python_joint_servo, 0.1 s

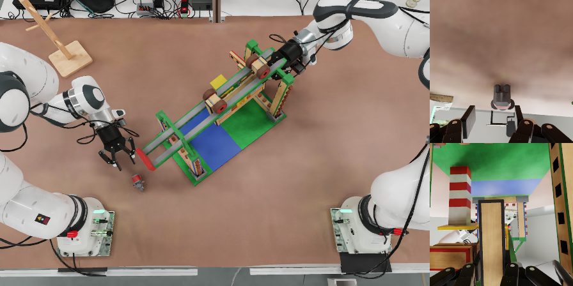R joints -20 48 41 -94 40 98 54, 494 -158 205, -59 76 -25, -79 -61 0, 32. L joints -22 16 12 -147 -33 109 -10, 193 372 58, -74 -38 -56, 46 -89 -1, 54. Camera -87 15 1036, 35 1 -94, -1 -100 -1
right.servo_j([-0.354, 0.840, 0.722, -1.641, 0.701, 1.712, 0.943])
right.gripper.move(0.032)
left.servo_j([-0.391, 0.286, 0.201, -2.571, -0.583, 1.902, -0.167])
left.gripper.move(0.054)

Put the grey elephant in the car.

right.gripper.move(0.000)
left.servo_j([-0.395, 0.276, 0.190, -2.603, -0.627, 1.941, -0.152])
